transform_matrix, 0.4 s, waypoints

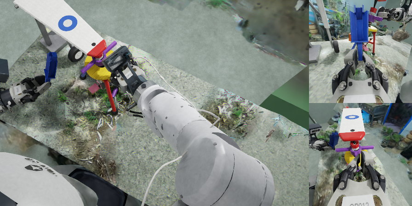R 464 83 227, 35 90 -24, 93 -36 1, 0. L 341 268 122, 80 -60 5, -59 -76 28, 12. Camera 176 -213 956, 30 17 -94, 48 -88 0
right matrix: 0.077 0.933 0.352 0.464 0.227 -0.361 0.905 0.083 0.971 0.010 -0.239 0.227; gripper: 0.000
left matrix: 0.131 -0.591 0.796 0.341 0.247 -0.758 -0.603 0.268 0.960 0.275 0.047 0.122; gripper: 0.012

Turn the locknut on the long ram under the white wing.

right matrix: 0.166 0.735 0.657 0.420 0.177 -0.678 0.714 0.112 0.970 -0.002 -0.243 0.225
left matrix: 0.131 -0.590 0.797 0.341 0.247 -0.759 -0.603 0.268 0.960 0.275 0.046 0.122; gripper: 0.000
